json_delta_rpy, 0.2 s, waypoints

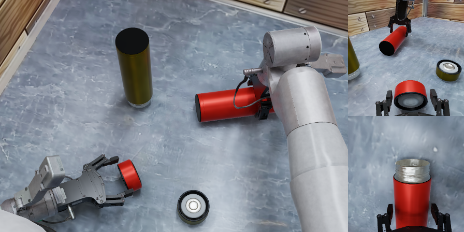R 602 -159 56, 18 8 -98, -88 -42 -20, 70. L 336 71 57, 66 -71 -25, -73 -68 0, 70. Camera 85 -114 865, 46 13 -88, 28 -96 1

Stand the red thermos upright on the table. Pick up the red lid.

{"right": {"position": {"x": 1.3, "y": 3.3, "z": -12.4}, "rotation": {"roll": 0.3, "pitch": 0.2, "yaw": -0.1}}, "left": {"position": {"x": 6.8, "y": -6.3, "z": -7.2}, "rotation": {"roll": -0.2, "pitch": 0.1, "yaw": 0.4}}}
